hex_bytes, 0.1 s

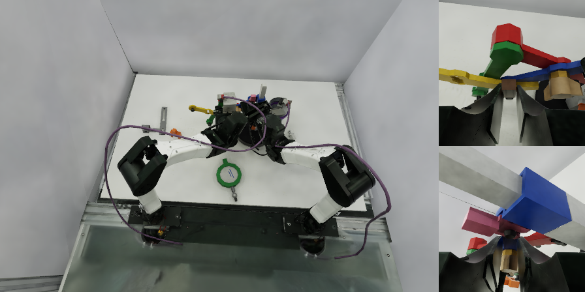R 107 717 567, -24 3 97, 52 85 10, 20. L 16 742 544, -10 24 96, 99 -1 10, 15. Camera 930, 0 88 47, 100 0 0

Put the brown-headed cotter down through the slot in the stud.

80080080080080080096082C8087FD8008197E5FFF
